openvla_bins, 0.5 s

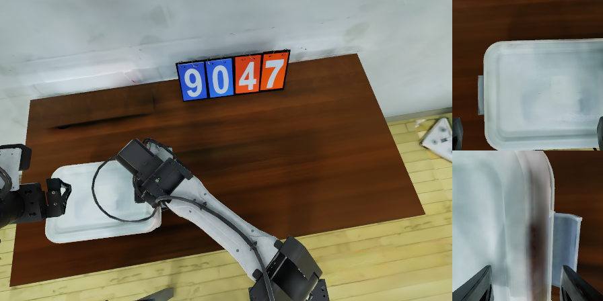R -182 100 706, -36 21 91, 93 4 36, 48. L -364 81 551, -4 -12 99, 100 -9 3, 98. Camera 853, 0 -37 -93

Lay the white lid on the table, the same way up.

128 129 130 130 126 128 11 128 128 128 128 128 128 255
